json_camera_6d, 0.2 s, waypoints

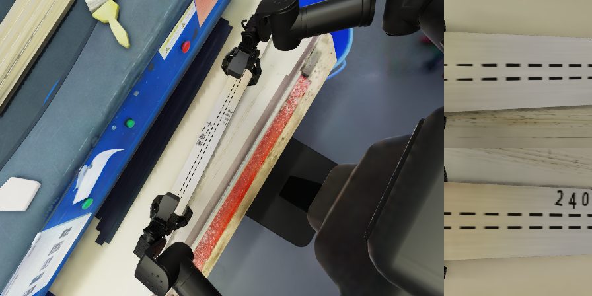R 61 -266 862, -14 31 94, -89 -45 2, 85. L -170 206 842, 14 -23 96, 89 45 -2, 86. Camera 861, 0 -5 -100
{"right": {"position": [0.061, -0.266, 0.862], "rotation": [-0.431, 0.835, -0.342, -0.891, -0.453, 0.018], "gripper": 0.085}, "left": {"position": [-0.170, 0.206, 0.842], "rotation": [0.428, -0.863, -0.268, 0.893, 0.450, -0.023], "gripper": 0.086}}

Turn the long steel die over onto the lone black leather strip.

{"right": {"position": [0.075, -0.265, 0.815], "rotation": [-0.438, 0.831, -0.343, -0.888, -0.458, 0.024], "gripper": 0.095}, "left": {"position": [-0.161, 0.212, 0.789], "rotation": [0.436, -0.860, -0.266, 0.888, 0.459, -0.028], "gripper": 0.094}}
